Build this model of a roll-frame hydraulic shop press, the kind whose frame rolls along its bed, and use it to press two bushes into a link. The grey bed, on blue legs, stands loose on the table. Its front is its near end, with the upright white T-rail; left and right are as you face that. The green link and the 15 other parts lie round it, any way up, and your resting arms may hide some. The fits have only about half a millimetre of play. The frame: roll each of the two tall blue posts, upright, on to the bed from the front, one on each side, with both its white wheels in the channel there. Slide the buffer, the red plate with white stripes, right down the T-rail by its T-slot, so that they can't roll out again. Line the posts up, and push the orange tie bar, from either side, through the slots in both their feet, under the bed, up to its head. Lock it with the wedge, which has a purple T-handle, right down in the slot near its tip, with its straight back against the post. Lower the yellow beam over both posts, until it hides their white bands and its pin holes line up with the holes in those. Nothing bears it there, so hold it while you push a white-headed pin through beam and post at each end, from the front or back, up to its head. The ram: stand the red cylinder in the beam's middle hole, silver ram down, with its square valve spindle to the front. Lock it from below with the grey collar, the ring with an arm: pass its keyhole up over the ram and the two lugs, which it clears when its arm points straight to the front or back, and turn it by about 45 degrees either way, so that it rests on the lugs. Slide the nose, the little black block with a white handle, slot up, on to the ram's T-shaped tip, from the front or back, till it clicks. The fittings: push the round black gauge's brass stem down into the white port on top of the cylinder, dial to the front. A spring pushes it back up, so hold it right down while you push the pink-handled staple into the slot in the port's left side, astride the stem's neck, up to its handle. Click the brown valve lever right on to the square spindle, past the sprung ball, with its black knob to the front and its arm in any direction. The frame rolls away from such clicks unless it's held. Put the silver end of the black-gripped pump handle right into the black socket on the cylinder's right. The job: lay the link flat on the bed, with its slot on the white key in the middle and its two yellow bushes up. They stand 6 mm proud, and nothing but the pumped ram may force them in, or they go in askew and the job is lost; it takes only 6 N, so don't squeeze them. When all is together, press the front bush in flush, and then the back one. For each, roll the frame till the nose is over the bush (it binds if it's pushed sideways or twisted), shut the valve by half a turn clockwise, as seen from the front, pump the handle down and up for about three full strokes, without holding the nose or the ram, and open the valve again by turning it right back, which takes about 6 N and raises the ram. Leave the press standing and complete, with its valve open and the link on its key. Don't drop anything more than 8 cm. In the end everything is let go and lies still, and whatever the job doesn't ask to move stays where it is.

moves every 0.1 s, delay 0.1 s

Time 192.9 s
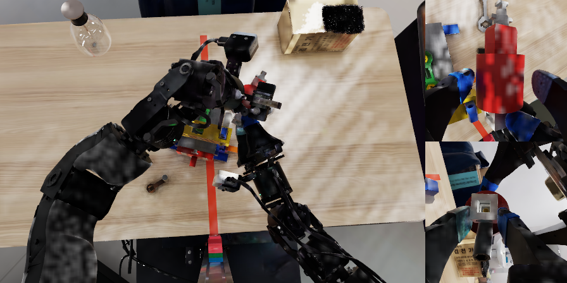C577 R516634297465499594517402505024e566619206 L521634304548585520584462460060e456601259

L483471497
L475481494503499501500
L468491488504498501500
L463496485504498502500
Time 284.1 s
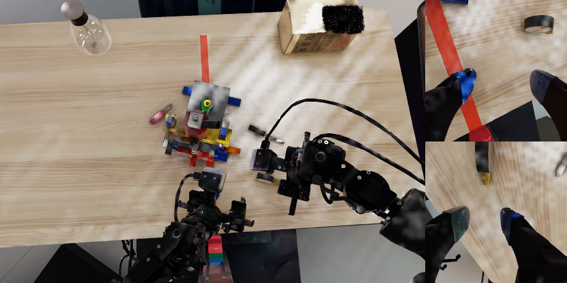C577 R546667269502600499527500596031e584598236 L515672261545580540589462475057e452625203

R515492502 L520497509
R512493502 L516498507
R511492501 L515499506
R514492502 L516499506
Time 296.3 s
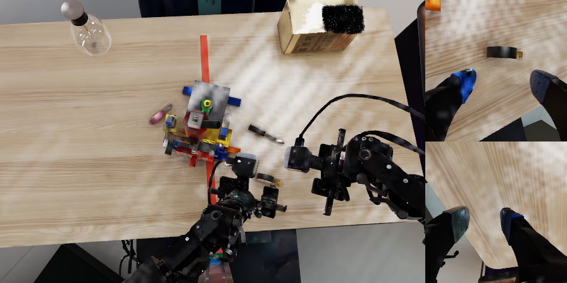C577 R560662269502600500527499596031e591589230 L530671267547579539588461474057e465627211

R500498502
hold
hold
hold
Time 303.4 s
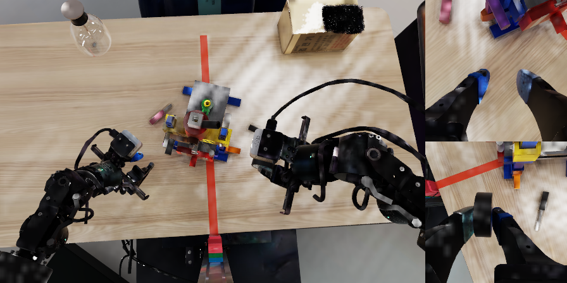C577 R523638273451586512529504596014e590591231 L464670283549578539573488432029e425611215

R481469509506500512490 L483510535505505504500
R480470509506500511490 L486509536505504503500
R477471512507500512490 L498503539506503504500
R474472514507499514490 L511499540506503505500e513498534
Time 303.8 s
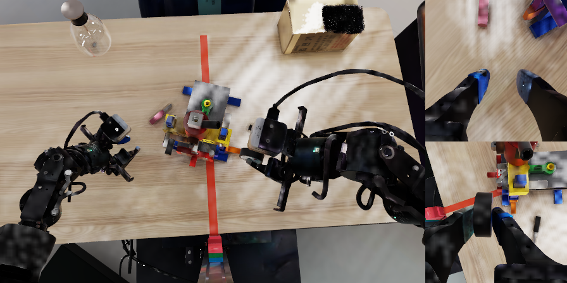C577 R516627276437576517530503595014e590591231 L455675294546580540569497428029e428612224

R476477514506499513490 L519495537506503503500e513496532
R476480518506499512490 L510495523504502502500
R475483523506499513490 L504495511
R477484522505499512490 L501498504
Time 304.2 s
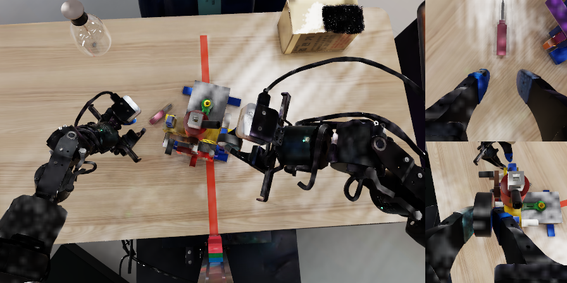C577 R505619281424562521528502596014e586595235 L459674304544579542566503425029e432611233

R479489523505499511490 L502500501
R481492524505499510490 L502501501e496494505
R484495522503499508490 L502501501e495493505
R486495518503499507490 L497499502
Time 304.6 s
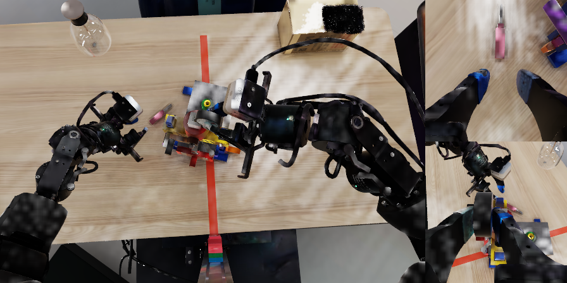C577 R497616289416548523527501596014e580601241 L461675304545579542566502425029e431611234

R489496514503500506490 L496498503
R492500510502500504490
R495503508e497498506
R496504506501499502490e499497506
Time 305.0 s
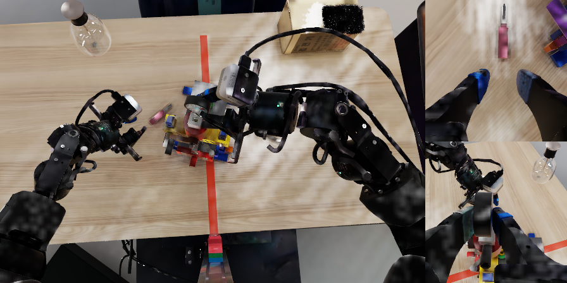C577 R493615295412541525527500596014e576603244 L459674305544579542566504425029e431610235

R497503506 Le495493504
R499504504 Le495493504
R498505501 L498500500
R499506500
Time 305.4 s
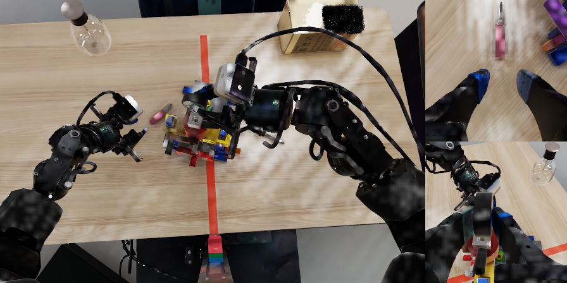C577 R492617297412540525527499596014e575603245 L460675305544579542566503425029e430608236

R499505499
R500502499e503496501
Re503495502
hold
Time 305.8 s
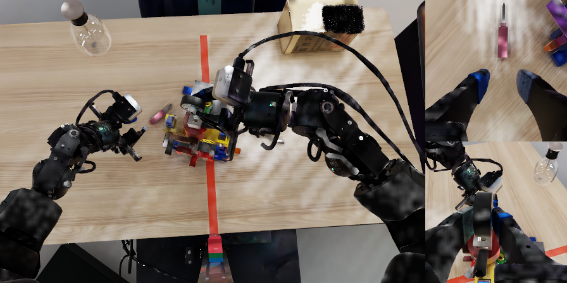C577 R491619296411540523525500597014e575603245 L460674305544579542566504425029e430608236

R501498502
R501498501
hold
hold
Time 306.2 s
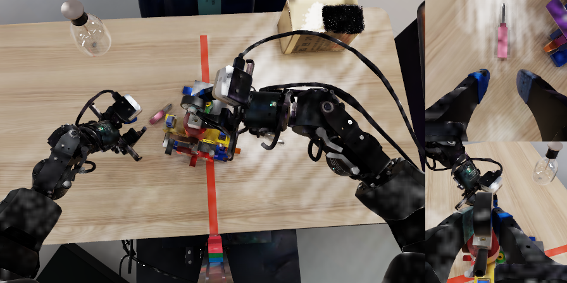C577 R492618296411540524526499597014e576602245 L460674305544579542566504425029e429608236

hold
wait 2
R500498496501500501490
R499495492
R498499492
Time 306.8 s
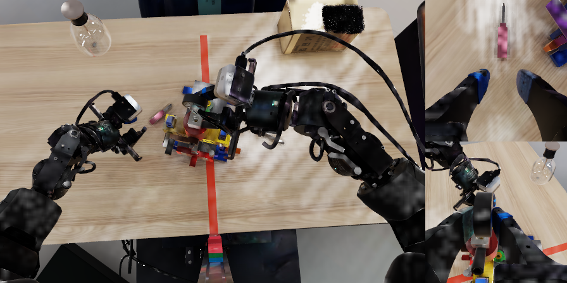C577 R492618296412539525527499596014e576602245 L460674305544579542566503425029e429608236

R498505495500498501490
R498509497
R498506497e502496502
R498504498e503495502
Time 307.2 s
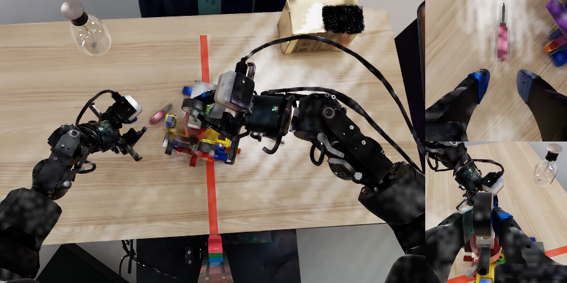C577 R492619294411538524525498597014e577602244 L460674305544579542566503425029e429608236

hold
hold
hold
hold
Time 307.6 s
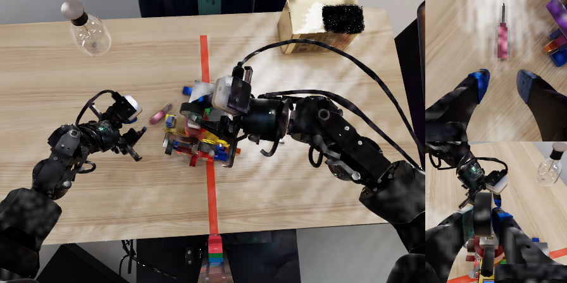C577 R491620294411538523524499597014e577601244 L460674305544579542566503425029e429608236

hold
R502499501
R503498501501501499490
R502502500
R499506499
R498505498
R498505498
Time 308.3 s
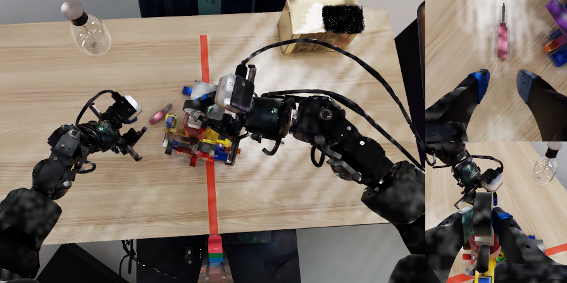C577 R492620295411539525526497597014e578601244 L460674305544579542566503425029e429608236

R498505498e502495502
R498507498e502495503
R500509499
R501506500
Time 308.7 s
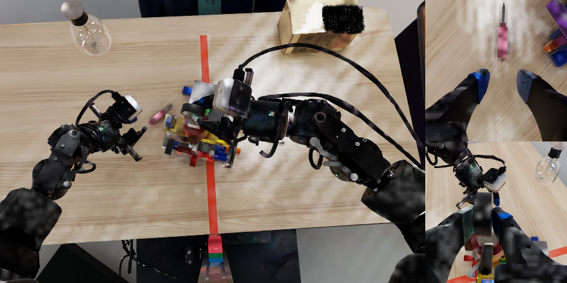C577 R491622294411538524525498597014e578600245 L460674305544579542566503425029e429608236

R500506499
R500508499
R500511498
R500509498
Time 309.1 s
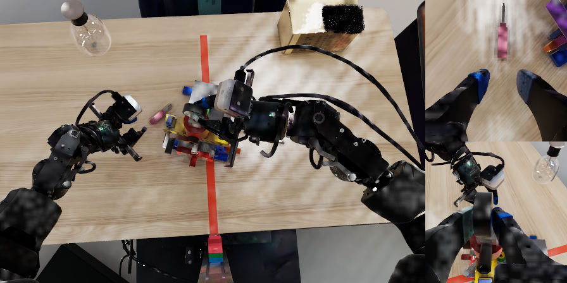C577 R492624294411538525526497597014e578600245 L460674305544579542566503425029e429608236

R499508498e500497503
R499510499e501496503
R500508499
R501505499
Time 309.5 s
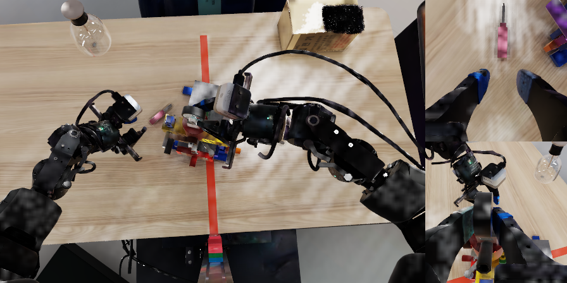C577 R491625294410536524525498597014e578600245 L460674305544579542566503425029e429608236

R501504499
R501504499
R501504499
R501504499
R501504499
R501504499
R501503499
R501503499
R500503499
R500500500500500500490
hold
hold
hold
R500501500
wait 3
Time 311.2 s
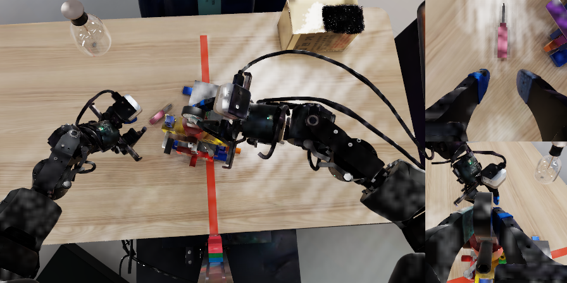C577 R491625294410536524525497597014e578600245 L460674305544579542566503425029e429608236

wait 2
R500502499
R500502499
R500502499
R500502499
R500502499
R500502499
R500502499
R500502499
R500502499
R500502499
R500502499 L499502499505500494500
R500502499 L497503498509500489500
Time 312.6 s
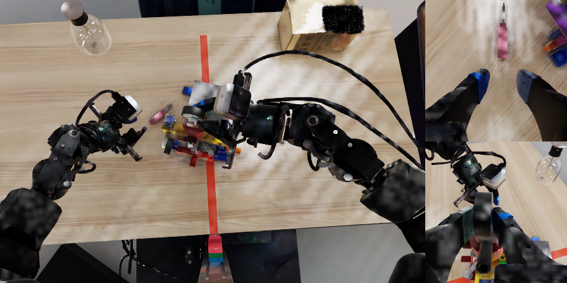C577 R491625294410536525525497597014e578600245 L460674306546577545566504425029e429608236

R500502499 L493508493505500493500
R500502499 L495508493
R500502499 L500503497
R500502499 L501501499
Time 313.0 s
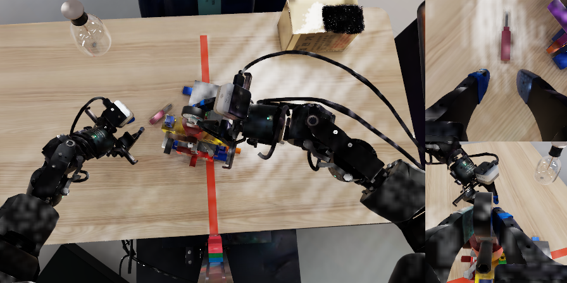C577 R491625294410536525525497597014e578600245 L458675305551570550567504426029e430609235

R500502499 L502501499
R500502499 L502501499
R500502499
R500502499
R500502499
R500502499 L507507504498500499500
R500502499 L511513508497501498500
R500502499 L513512509497501498500
R500502499 L512507510
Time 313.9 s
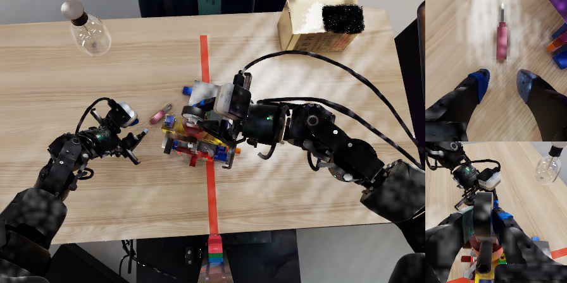C577 R491625294410536525525497597014e578600245 L460679305553571547566500425029e433610238

R500502499 L509506509
R500502500 L508506507
R500502499 L506504505500500499500
R500502499 L506503505
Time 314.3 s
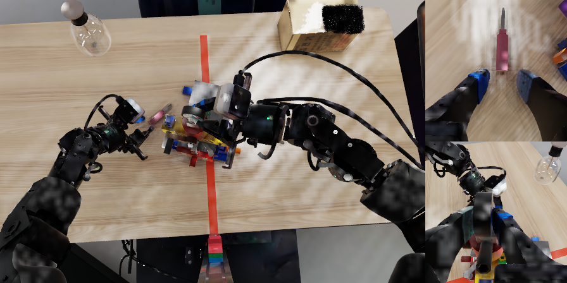C577 R491625294410536525525497597014e578600245 L464682308554571546566499425029e440611243

R500502499 L505504505
R500502499 L506504505
R500502499 L506503505
R500502499 L505502504
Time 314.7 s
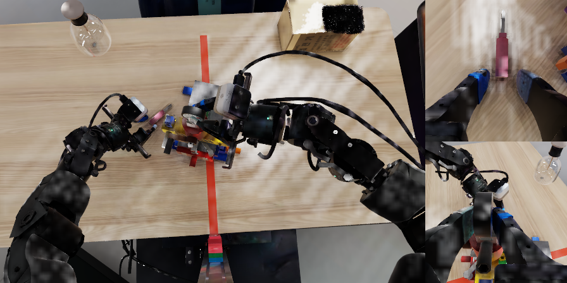C577 R491625294410536525525497597014e578600245 L465684309554571546566499425029e443612245

R500502499 L503500503
R500502499 L502499502
R500502499 L500499502500500500471
R500502499 L500499501500500500471
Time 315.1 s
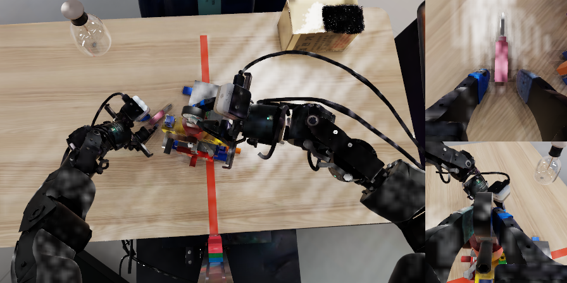C577 R491625294410536525525497597014e578600245 L465685310554571546566499425016e446611247

R500502499 L501499501500501500484
R500502499 L500499501500500500488
R500502499 L498500501500500500488
R500502499 L500500500500500500488
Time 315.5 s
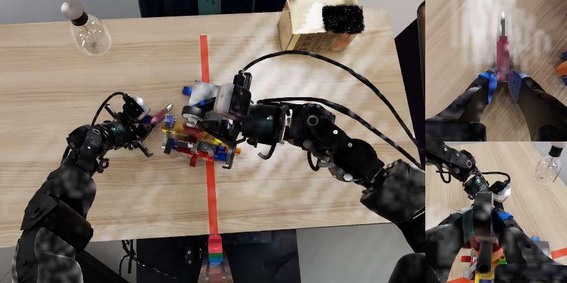C577 R491625294410536525525497597014e578600245 L466684310554570546566499425012e446611248

R500502499
R500502499
R500502499 L497500500
R500502499
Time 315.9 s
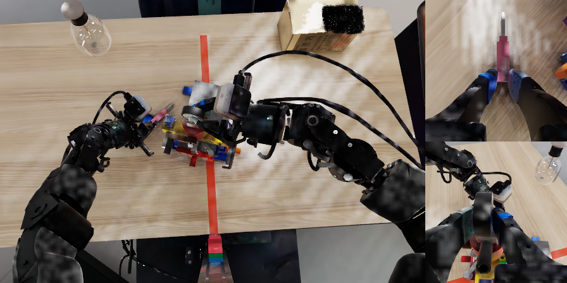C577 R491625294410536525525497597014e578600245 L466684310554571545565499424012e447611248

R500502499
R500502499
R500502499
R500502499
R500502499 L499487503503500500490
R500502499 L498473505505500501490
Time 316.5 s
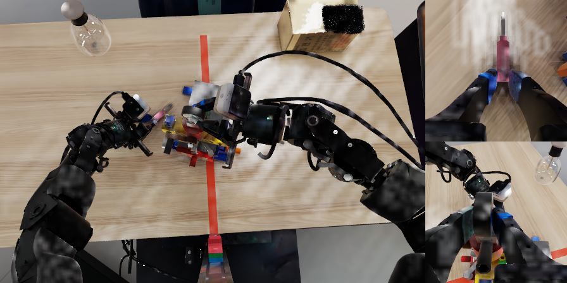C577 R491625294410536525525497597014e578600245 L466683311554571546565499424012e445611247

R500502499 L494470510513500502490
R500502499 L490476513518500504490
R500502499 L492481512518501504490
R500502499 L494479512518502504490
